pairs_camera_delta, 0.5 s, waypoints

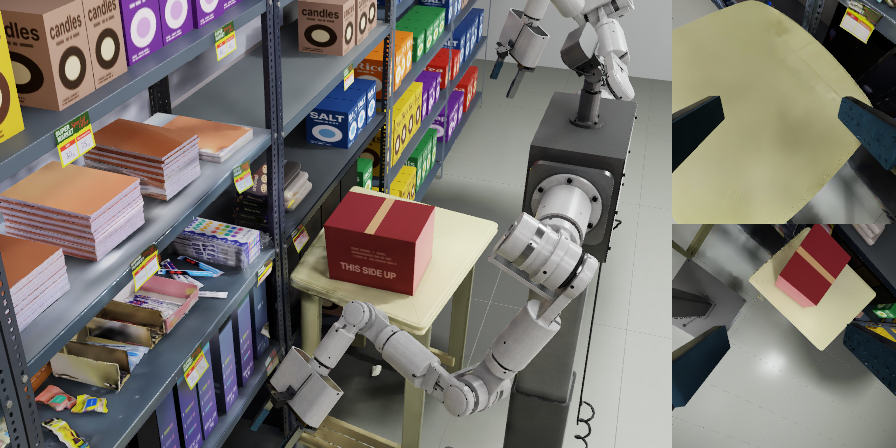R 449 -376 2247, -27 79 56, -28 -62 74, 94. L -141 443 1715, -57 82 6, -54 -43 72, 94. Base. Head 0 39. Camera 1348, 0 -86 -50

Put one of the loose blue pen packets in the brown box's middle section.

R: position x=+0 y=+0 z=+0 | base forward=+14 left=+0 turn_left=-2.2
